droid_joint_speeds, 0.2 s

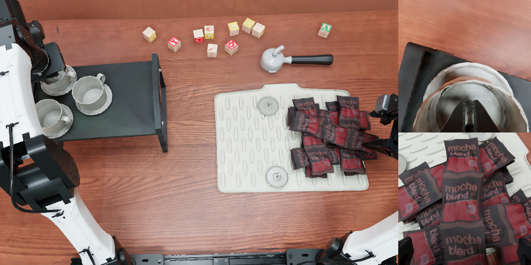R joints -39 110 84 -78 -38 -110, 300 -369 138, 26 58 -77, 91 -41 -1, 83. L joints 19 123 123 -69 0 0, 467 411 197, 34 11 -93, 32 -95 0, 6. Camera 25 36 895, 35 2 -94, -3 -100 -3

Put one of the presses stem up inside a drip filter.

[0.00, 0.00, 0.00, 0.00, 0.00, 0.00, 0.19, 0.00, -0.05, -0.20, 0.15, 0.01, 0.00, 1.00]
